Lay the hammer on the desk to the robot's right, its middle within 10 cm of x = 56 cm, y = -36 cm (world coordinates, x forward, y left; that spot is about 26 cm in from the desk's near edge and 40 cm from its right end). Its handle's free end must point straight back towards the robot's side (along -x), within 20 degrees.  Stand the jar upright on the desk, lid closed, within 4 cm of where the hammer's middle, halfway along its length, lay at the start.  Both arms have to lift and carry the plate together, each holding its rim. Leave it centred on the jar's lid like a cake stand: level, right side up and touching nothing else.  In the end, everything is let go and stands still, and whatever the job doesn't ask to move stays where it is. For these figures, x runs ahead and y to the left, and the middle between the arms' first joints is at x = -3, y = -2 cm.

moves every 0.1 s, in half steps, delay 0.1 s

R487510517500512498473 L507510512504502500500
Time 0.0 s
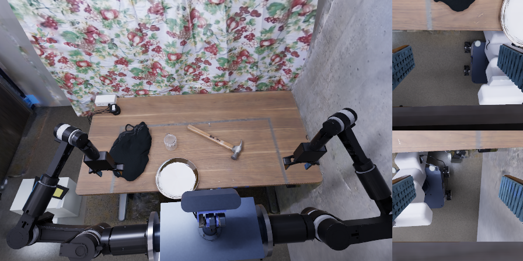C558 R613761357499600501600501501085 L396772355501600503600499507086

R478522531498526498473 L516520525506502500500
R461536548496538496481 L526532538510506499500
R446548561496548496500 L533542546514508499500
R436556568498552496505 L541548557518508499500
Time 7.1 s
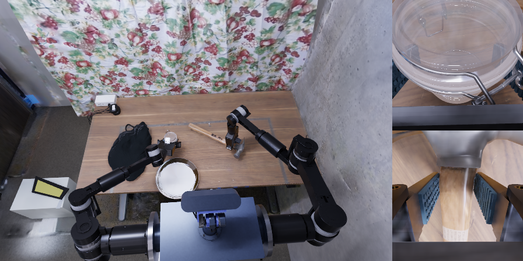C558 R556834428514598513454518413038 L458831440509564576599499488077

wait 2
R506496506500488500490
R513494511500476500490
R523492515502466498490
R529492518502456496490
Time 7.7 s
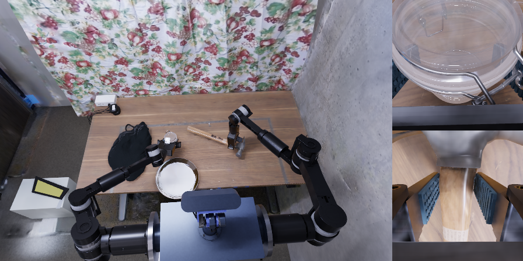C558 R557833430513598515466518408038 L458831440509564576599499488077

R531492520502454496490
R531490520502454498490
R531490520502454498490
R531490522502454498490
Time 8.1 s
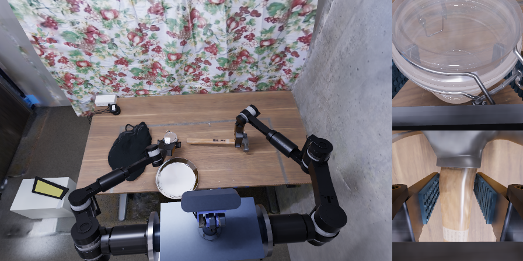C558 R564831434507597521507520402038 L458831440509564576599499488077

R529490520502454498490
R531490520502454498490
R531490520502454496490 L528500504500504500490
R529490520502454496490 L556500505500510500490
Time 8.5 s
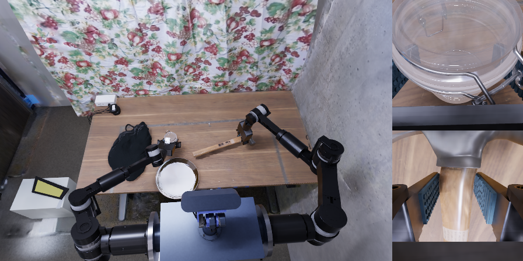C558 R570829439501597524543521412038 L458832440509565576599500488077

R529490520502454498490 L588498507500516500490
R529490520502454498490 L610498509500518500490
R529490520502454498490 L616500509500520500490
R529490520502454498490 L618500509500520500490
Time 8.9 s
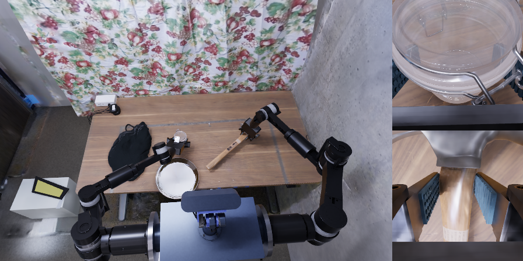C558 R575827442495597525570521432038 L477832442518565574597501476077

R529490520502454498490 L618498509500520498490
R527490520502454498490 L620498507500520498490
R529490520502456498490 L618498507500520498490
R529490520500456498490 L618498507500520498490
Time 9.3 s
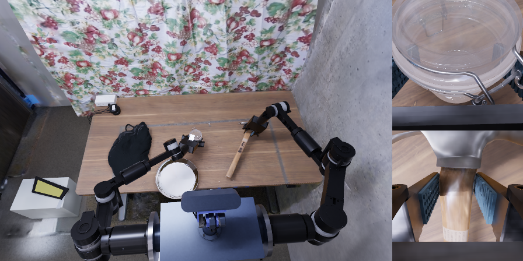C558 R581825446488596523591520463038 L501832444529565571592501461077

R525496518500458498490 L608502507500518498490
R519502517502462498490 L596508506500516500490
R511528511502476500490 L558528502498508500490
R506552504500490500490 L524544497
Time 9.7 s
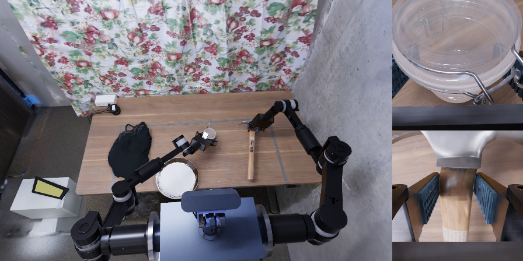C558 R587825450483596520598519492038 L522833446538564567586502450077

R500560502 L510536497
R494560504 L502524498
R488552501 L502512498
R490546501 L502502498
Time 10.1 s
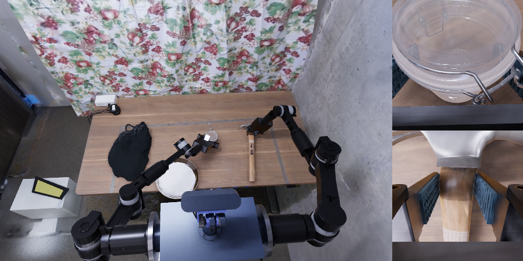C558 R587839451483597519598519495038 L524839446538564567586501450077

R492532502
R496522500
R498510502
hold
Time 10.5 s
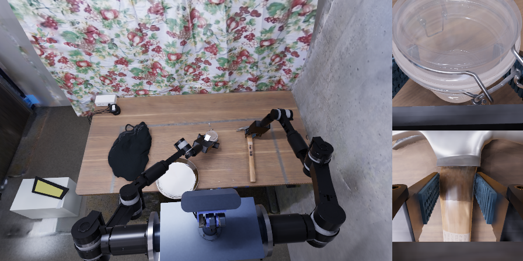C558 R586844451483597519598519495038 L524839446538564566586501449077

hold
hold
hold
R498500500500498500521 L500500500500500500514
R500500502500500500521 L500500500500500498508
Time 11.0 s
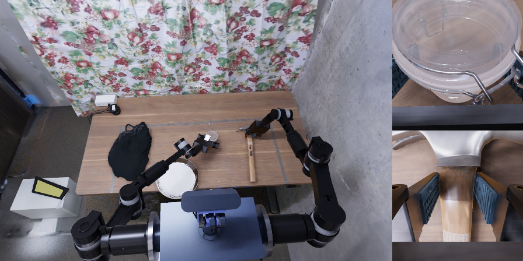C558 R586844451482597519598519495038 L524839446538564566586501449077

R500500502502500500520 L500500500500500500508
R500500500500500500508 L502500498500502500506
hold
hold
